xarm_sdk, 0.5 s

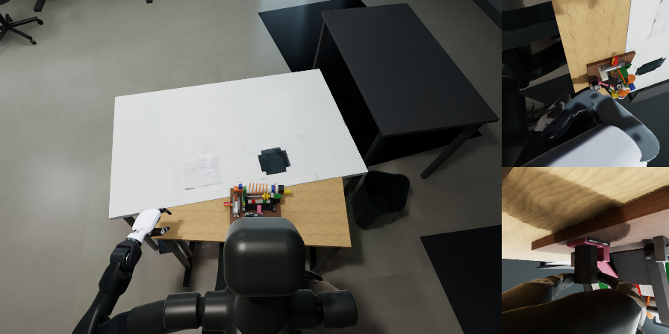R 400 -17 58, 64 -62 -46, 70 71 1, 25, tips -22 106 164, -24 151 180, -27 98 112, -47 103 114, -64 103 107. L 329 338 194, 16 -72 -67, 96 -6 28, 45, tips 48 103 159, 50 171 163, 42 111 103, 62 113 95, 77 117 89. Camera -90 27 1272, 52 -1 -85, -1 -100 0
right.set_servo_cartesian([399.8, -16.8, 57.5, 178.7, 62.5, 134.3])
right.set_gripper_position(295)
right.move_thumb(-22.2, 105.6, 163.9)
right.move_index(-23.8, 150.9, 180.5)
right.move_middle(-27.1, 97.8, 112.3)
right.move_ring(-46.5, 102.8, 113.6)
right.move_little(-63.5, 102.9, 107.1)
left.set_servo_cartesian([329.4, 338.5, 193.5, 157.3, 43.2, 70.6])
left.set_gripper_position(526)
left.move_thumb(47.7, 102.9, 159.0)
left.move_index(49.6, 170.9, 163.1)
left.move_middle(42.0, 111.1, 102.6)
left.move_ring(61.7, 113.1, 95.2)
left.move_little(77.4, 117.3, 89.0)

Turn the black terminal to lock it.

right.set_servo_cartesian([400.3, -18.6, 57.7, 179.2, 62.7, 135.2])
right.set_gripper_position(627)
right.move_thumb(-22.5, 100.4, 165.7)
right.move_index(-24.7, 164.6, 181.1)
right.move_middle(-27.0, 97.9, 112.1)
left.set_servo_cartesian([329.4, 338.4, 193.4, 157.3, 43.2, 70.6])
left.set_gripper_position(580)
left.move_thumb(47.7, 103.5, 158.9)
left.move_index(49.6, 170.6, 163.1)
